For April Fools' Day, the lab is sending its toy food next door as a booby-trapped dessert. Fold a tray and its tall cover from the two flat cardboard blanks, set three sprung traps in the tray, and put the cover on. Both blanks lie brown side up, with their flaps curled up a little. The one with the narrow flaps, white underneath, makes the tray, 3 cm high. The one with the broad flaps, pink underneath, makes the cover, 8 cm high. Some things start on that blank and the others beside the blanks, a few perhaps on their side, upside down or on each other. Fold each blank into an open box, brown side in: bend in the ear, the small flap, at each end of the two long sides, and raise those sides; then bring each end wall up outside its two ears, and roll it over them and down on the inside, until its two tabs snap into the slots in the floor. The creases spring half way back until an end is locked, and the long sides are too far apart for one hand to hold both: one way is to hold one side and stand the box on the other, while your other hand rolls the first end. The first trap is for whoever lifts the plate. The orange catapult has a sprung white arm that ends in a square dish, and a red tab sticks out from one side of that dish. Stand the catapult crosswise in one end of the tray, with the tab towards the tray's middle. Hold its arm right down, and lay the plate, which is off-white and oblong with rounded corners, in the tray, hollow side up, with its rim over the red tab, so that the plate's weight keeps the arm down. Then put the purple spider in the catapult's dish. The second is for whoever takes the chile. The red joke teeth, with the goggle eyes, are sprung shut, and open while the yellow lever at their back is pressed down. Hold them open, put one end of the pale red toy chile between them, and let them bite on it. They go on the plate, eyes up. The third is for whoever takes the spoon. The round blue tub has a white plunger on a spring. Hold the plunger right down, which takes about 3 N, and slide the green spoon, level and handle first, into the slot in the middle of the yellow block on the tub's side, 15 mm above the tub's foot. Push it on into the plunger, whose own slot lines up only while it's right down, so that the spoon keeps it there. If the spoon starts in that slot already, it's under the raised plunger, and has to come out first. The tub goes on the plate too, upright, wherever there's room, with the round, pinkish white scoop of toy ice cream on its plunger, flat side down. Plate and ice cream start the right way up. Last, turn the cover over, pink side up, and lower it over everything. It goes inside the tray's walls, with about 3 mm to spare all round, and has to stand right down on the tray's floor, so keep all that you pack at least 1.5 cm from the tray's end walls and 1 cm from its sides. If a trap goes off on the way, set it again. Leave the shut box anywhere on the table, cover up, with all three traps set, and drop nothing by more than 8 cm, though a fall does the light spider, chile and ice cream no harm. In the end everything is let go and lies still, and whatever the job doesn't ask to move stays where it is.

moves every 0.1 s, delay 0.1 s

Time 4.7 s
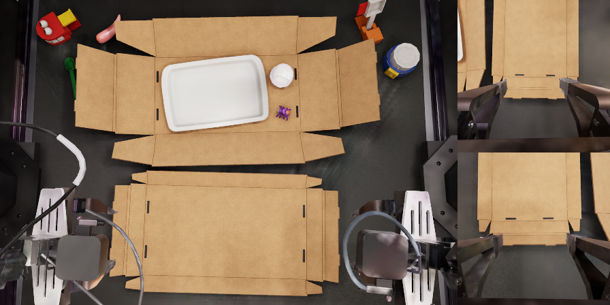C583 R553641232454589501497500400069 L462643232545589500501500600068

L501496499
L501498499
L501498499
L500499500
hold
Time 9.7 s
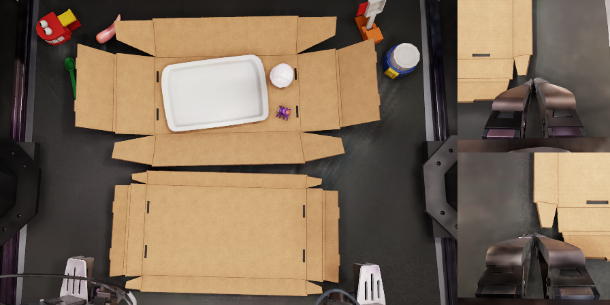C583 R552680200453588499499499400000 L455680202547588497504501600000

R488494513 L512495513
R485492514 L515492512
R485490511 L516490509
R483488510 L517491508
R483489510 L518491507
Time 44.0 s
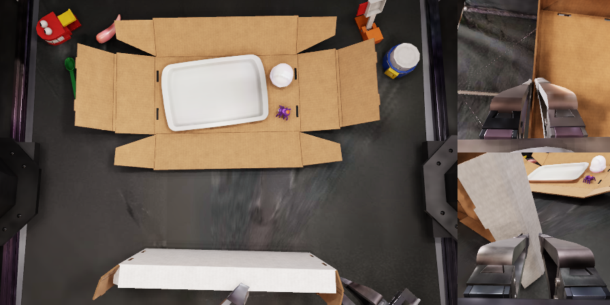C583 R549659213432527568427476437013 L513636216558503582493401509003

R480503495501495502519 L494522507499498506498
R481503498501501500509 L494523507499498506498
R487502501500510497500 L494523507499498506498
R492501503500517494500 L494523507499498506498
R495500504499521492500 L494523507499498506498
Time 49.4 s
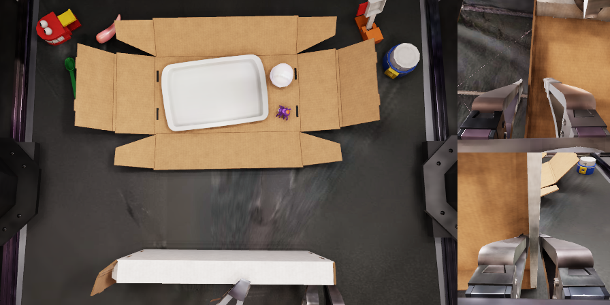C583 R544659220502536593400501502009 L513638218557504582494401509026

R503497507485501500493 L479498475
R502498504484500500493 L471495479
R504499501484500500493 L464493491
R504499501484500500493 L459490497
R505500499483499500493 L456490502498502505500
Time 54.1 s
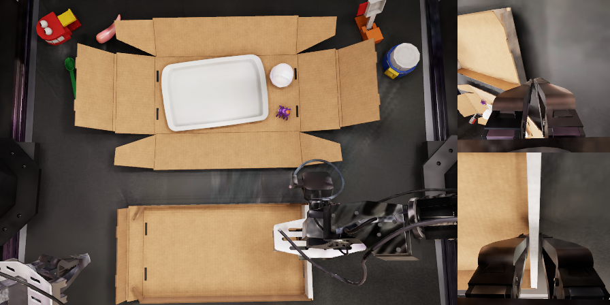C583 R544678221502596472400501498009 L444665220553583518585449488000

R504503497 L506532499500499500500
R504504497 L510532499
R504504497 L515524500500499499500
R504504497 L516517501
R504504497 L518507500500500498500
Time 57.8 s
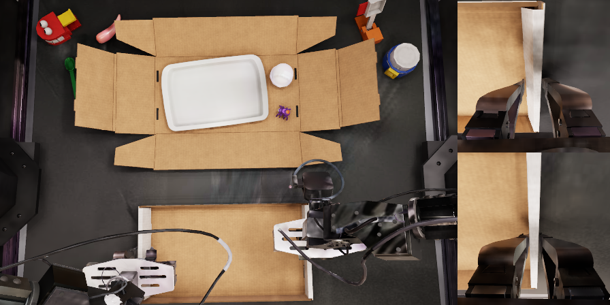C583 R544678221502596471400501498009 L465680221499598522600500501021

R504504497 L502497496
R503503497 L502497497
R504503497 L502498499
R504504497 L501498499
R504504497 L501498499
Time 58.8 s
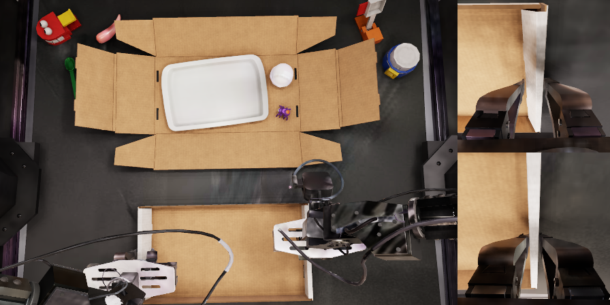C583 R544678221502596471400501498009 L465679220499598521600501502017

R503503498 L501500500500500499489
R503503498 L503500500499501499493
R503504498 L502499501500501499493
R503503498 L503499500500500498493
R503503498 L503500500
R503503498 L503499500
R503504498 L503500501
R503503498 L502500501
R503504498 L502499500
R502503498 L502499501
R502503498 L502500501
R502503498 L503499500
R502502498500500499514 L502499500500500499514
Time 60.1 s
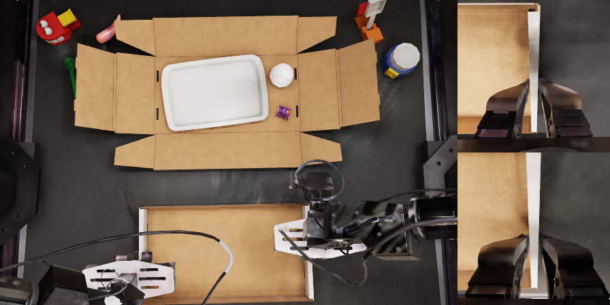C583 R544678221502596471400501498009 L465679220498598521600502502008

R501501499500500500506 L501500500500500500506
R500501500500501500516 L500500500500500500516
R499499500500500500509 L497501501500499501510
R500499499500500500507 L498501500500499501508
R499499499 L496502501
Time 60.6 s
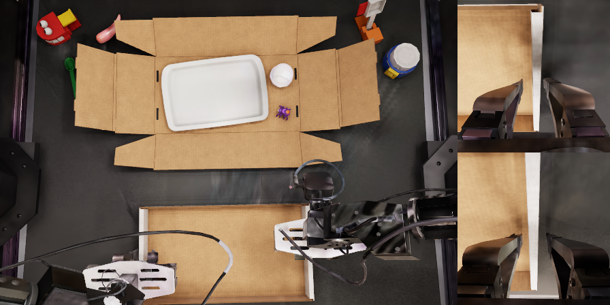C583 R544679221502596471400502498025 L466679220500598521600500501025

R498484503 L497487498
R499471507 L497473495
R495465519500500502500 L500469505
R488466528501500504500 L501473517499500500500
R489475525501500504500 L501482518
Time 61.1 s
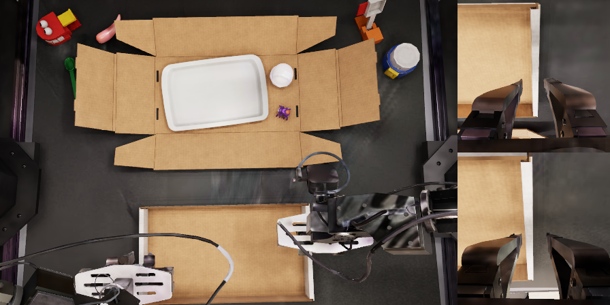C583 R545672226504596472400503498026 L466671220500598521600500501026

R487482528502499505500 L502490529499497499500
R487487532503498505500 L500497537499497500500
R485489539504499506500 L501500543498497499500
R485488541504500506500 L501500545498497499500
R485489541504499506500 L500500545498498499500
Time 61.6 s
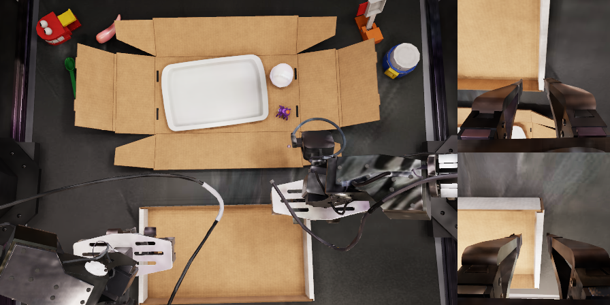C583 R541668240501597476400500496026 L468666233504598517600496502026

R485488540504499506500 L500501545498498500500
R485489541504499506500 L500502544498497500500
R485490541504498505500 L500502544498497500500
R485491541504498505500 L499502542498497500500
R486492541504499505500 L499502542497497500500
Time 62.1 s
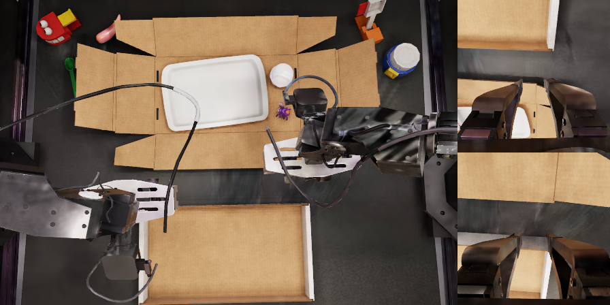C583 R536665258495598482400494494026 L470664252508599515600492503026

R485492542504499505500 L499502542497497500500
R486493541504499504500 L499502542497497500500
R485492541505499504500 L500502541497497500500
R486493541505499504500 L502500541496497499500
R486492541505498505500 L504499540496497498500
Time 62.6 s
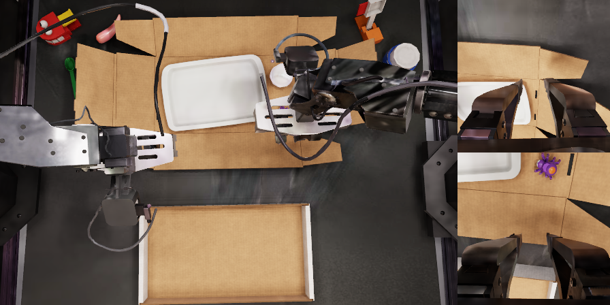C583 R532664276491599487401490492026 L470663271510599512599489505026

R486495542504498505500 L505500541496496499500
R485497542505498505500 L505502541496497499500
R485499542505498505500 L504503540496497499500
R486509530506498505500 L505505541496497499500
R489517519505499505500 L505507538496497499500
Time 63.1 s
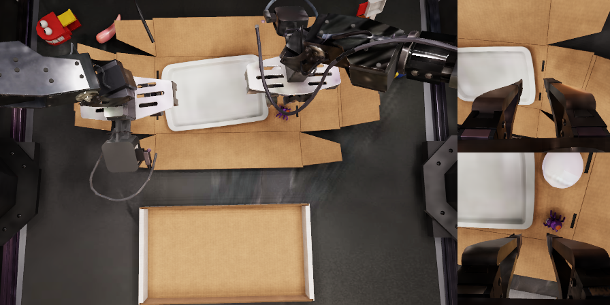C583 R527665293487599493402486489026 L471661289515599508599485507026

R490521510505499505500 L505508534495497499500
R493517506504499504500 L503508526496497499500
R496509503502499502500 L502514515496497500500
R497501500 L502519507497498500500
R497498500 L502520503497499500500
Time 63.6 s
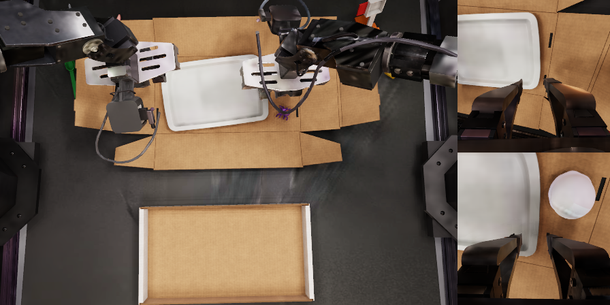C583 R525673297482598497402482487026 L473663301517598506598482510026

R498498499 L501519502497498500500
R498498499 L499518501497498501500
R498498500 L497517499496499502500
R498498500 L496517499496499502500
R499498500 L495518499496498502500
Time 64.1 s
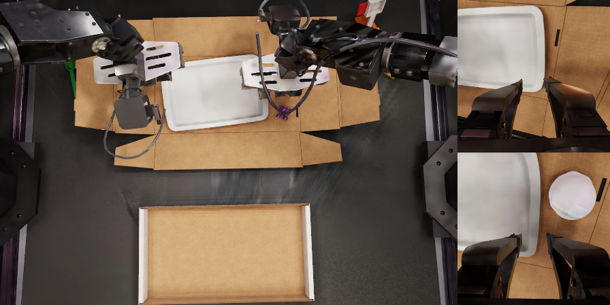C583 R525673297482598498402482487026 L474668303520598505597480510026

R499498499 L496517500497498502500
R499498499 L495514498497499502500
R499498500 L494512496497499503500
R499498500 L494510496497499503500
R499498500 L493510496497499503500
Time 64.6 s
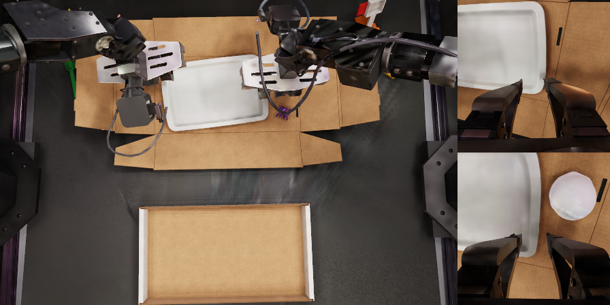C583 R525673297482598498403482487026 L475670304520598504597479511026

L494510496497499503500
L494509497498499502500
L495507497498499502500
L497504499
L498503499
R499498500
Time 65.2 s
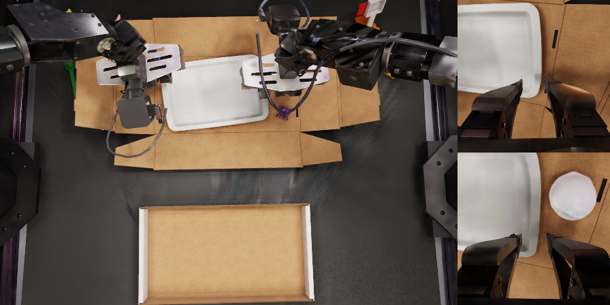C583 R525673297482598498403482487026 L474672303519598503598481512026

hold
hold
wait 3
R500505500 L500505500
R500510500 L500510500
R500515500 L500513500
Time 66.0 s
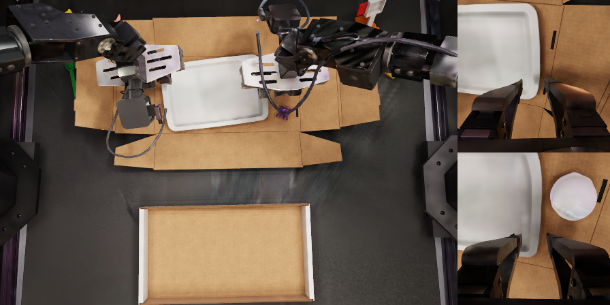C583 R524672298481598498403481487026 L473673303518598502598482512026

R501519499 L501514500
R503523498 L500514501
R503523498 L501514501
R499518498 L505508501
R496513497 L509503500
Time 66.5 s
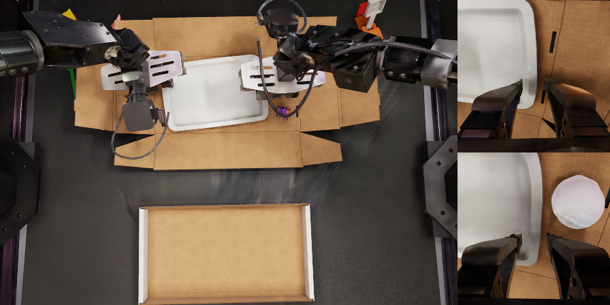C583 R524677298480598499403480487026 L473679303518598502598482512026

R496509497 L508501499
R493505499 L510501499
R493505499 L511500498
R492505499 L512500497
R493504499 L513500496
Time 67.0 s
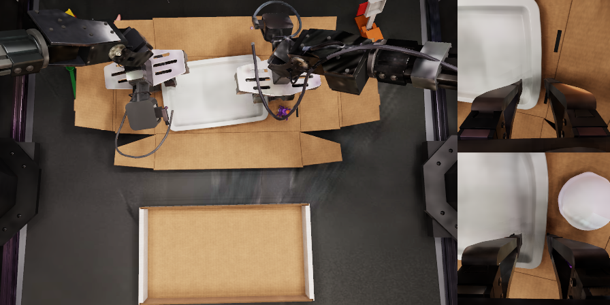C583 R522678297481598498403481487026 L474679304518598502597482513027

R492503499 L514498495
R492503498 L514498494
R492502498 L514498494
R492501499 L514498494
R493502499 L513498494
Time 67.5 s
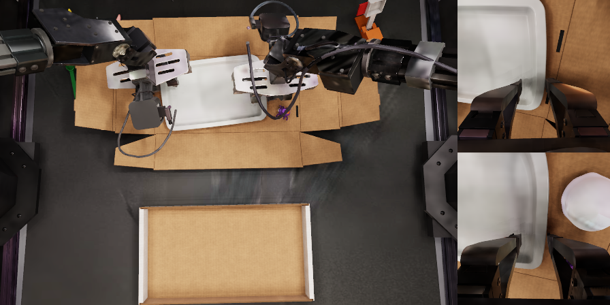C583 R521678297483598498402483487027 L475679304516599502598484514028

R492502498 L514497495501502498500
R493502498 L514498494501502498500
R492502498 L514498494501502498500
R493502498 L514497494501502497500
R493501498 L514497494501502497500
R492501499 L513498494501502497500
R493502498 L513498494501502497500
R492501498 L514498494501502497500
R493488498 L514484494501502497500
R493475498 L514471494501502497500
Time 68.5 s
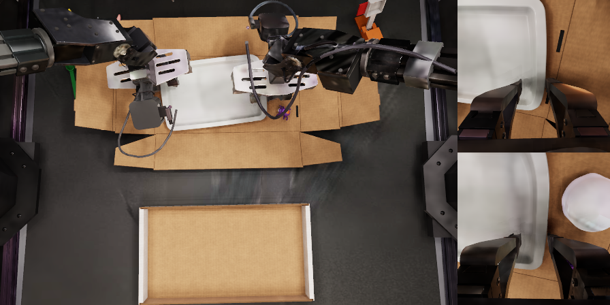C583 R521678297483599497402483487028 L475679304516599502598484514028

R493463498 L514459494501502497500
R494456500 L515449497502502496500
R494456491 L514449488502502495500
R493457481 L514451478502503495500
R493469467 L514464467502503495500
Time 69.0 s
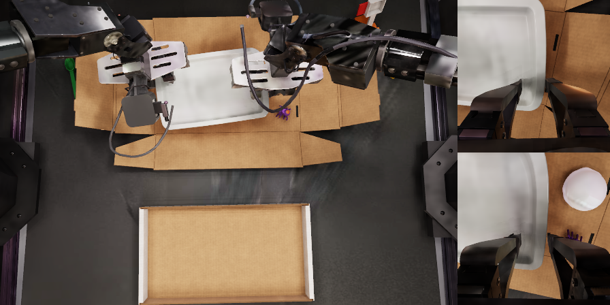C583 R521666295484599497402484488028 L475667301514599500598486514028

R492481460501501502500 L513475460502504496500
R492490460 L513483460502504495500
R492494458 L513488456502504495500
R492495457501499503500 L513488454502504495500
R492495462501500504500 L512488458501504495500
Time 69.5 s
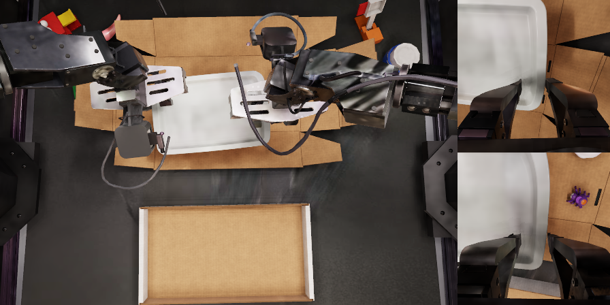C583 R521660280485599498402485490028 L475662288513599501598487512028

R492495460501500504500 L513488456501504494500
R492495460501501504500 L513489455501503494500
R492495464501500503500 L513489458501504494500
R492496464501500503500 L512490457500504494500
R492495464501501503500 L512488456501504494500
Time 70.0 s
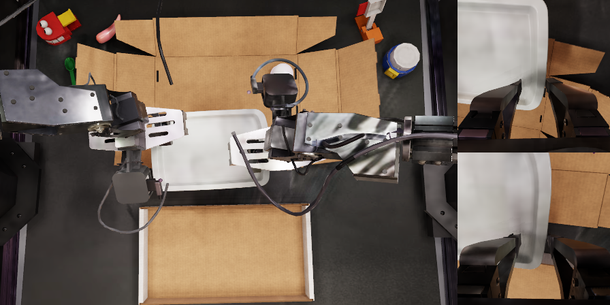C583 R520660262485599498402485491028 L475662272512599501599488510028

R493495467501501504500 L513489458500503494500
R492495466501501504500 L513488457500504493500
R492495467501501504500 L512489456500503493500
R492495471501501503500 L512489459500503494500
R491495470501501503500 L511489458500503494500
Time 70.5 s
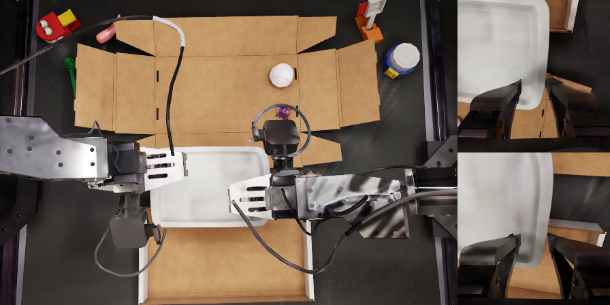C583 R521660244485599498401485493028 L475662256513599501599487507029

R490495469501502504500 L511488457500503494500
R490496473501502503500 L510489460500503494500
R489497472502502503500 L509490459500504494500
R490500470502502502500 L510489458499503494500
R491501473 L510489460499503495500
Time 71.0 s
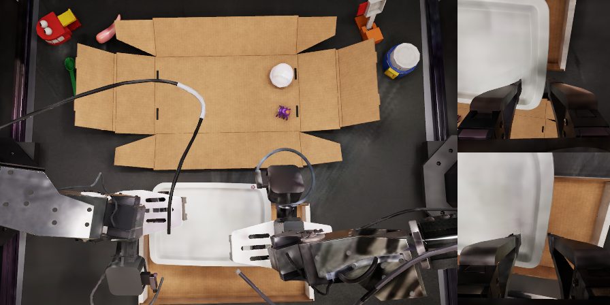C583 R520658227482598498402482495028 L475661241513599502599487504029

R492507479501502501500 L512495466499502495500
R492512488 L512501473499502495500
R493514492 L512504477499502495500
R492511497 L512501482499502495500
R492511503 L511502487499501495500
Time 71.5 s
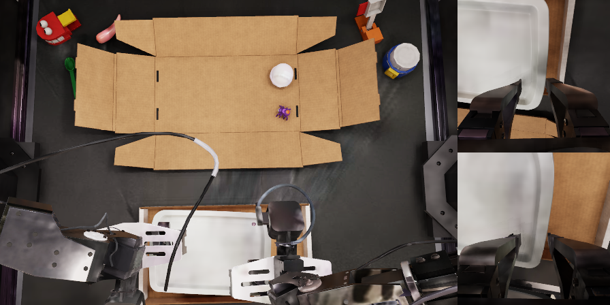C583 R520661216482598498402482496028 L475663230514599501599486502029

R492512507 L511503492499501496500
R492512510 L511504494499500496500
R492512512 L511503495499500495500
R493513514 L511503495499500495500
R493513514 L510503495499501495500
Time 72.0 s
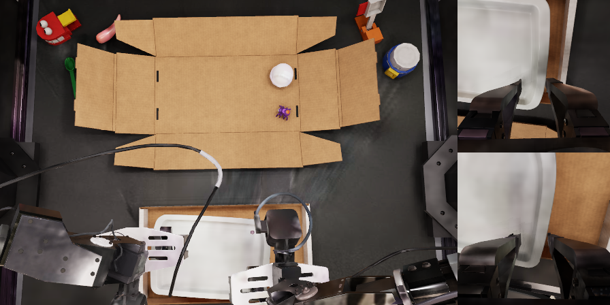C583 R520665213482598497402482495028 L475667229514599501599486502029

R493513514 L511502495499501495500
R494510515 L511500495499500495500
R493506515 L511496495499500495500
R493505516 L511494495499500495500
R494505515 L511494495499500495500
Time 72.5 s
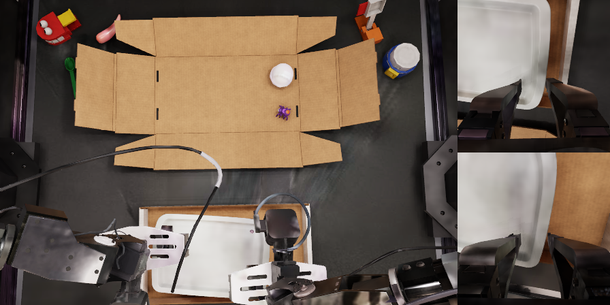C583 R520667213482598497402482495028 L475670229514599502599486502029

R493504515 L511494495499501495500
R493504515 L510494494499501496500
R494505515 L511494494498500496500
R493505516502502501500 L511494494499501496500
R493504514 L511493494499501495500
R494505515 L511493494499501495500
R493504516 L511493494499501495500
R494505515 L511493494498501495500
R493504515502502501500 L511493494498501495500
R494504515 L511493494499501495500
R494513514 L510503494499501496500
R493523514 L510511492499501495500
R494526513 L511514493499501495500
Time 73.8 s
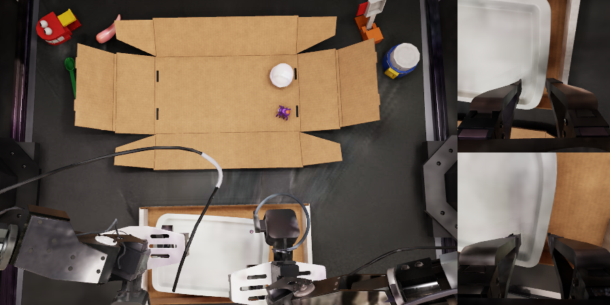C583 R520669213482598497402482495028 L475672229514599502599486502029

R494524514 L511513493499501495500
R494521514 L511510493498500495500
R494520514 L510510492498500495500
R494515514 L511504493498500495500
R495510515 L512499493498501495500
